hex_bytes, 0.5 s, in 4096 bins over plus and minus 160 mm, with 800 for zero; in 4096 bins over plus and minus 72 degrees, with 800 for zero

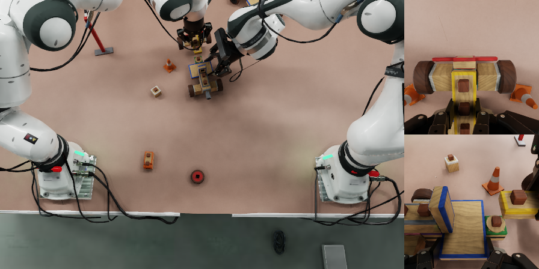R 25 1084 652, -69 71 -13, -22 -4 97, 64. L -28 1022 731, 3 100 -2, 97 -3 23, 31. Camera 1123, 0 95 31, 100 0 0

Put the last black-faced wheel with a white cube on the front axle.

800800800800800800BA77487FB8A57E683A810FF9
